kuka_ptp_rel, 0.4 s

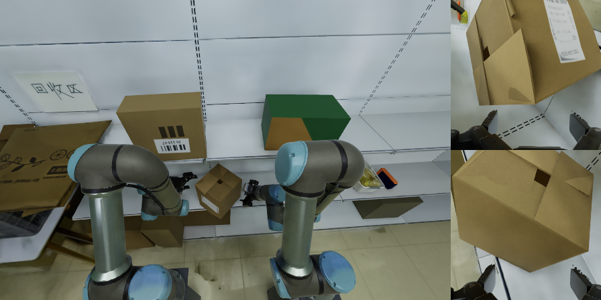R joints 90 -61 149 -209 -68 115, 433 -71 199, 49 38 -78, 85 -39 35, 88. L joints 84 -52 135 -213 -126 -47, 517 229 219, 45 -63 -63, -25 58 -77, 87. Camera -90 67 1123, 69 -4 -72, -7 -100 -1

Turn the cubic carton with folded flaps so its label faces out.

R: PTP_REL {A1 3.17, A2 2.65, A3 0.00, A4 -2.66, A5 -2.61, A6 8.46}
L: PTP_REL {A1 0.26, A2 2.31, A3 -3.76, A4 2.70, A5 -0.63, A6 -5.04}
L: GRIP(87.0)
